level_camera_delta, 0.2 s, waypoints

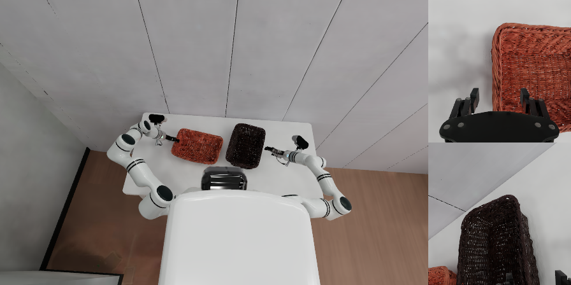R 347 1178 595, -41 73 54, 76 60 -24, 58. L -231 1202 678, 30 90 31, 94 -22 -27, 58. Camera 1333, 1 87 48, 100 -2 0

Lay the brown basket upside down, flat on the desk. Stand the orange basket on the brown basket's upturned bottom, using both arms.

R494510506500500500501 L500513503500500500501
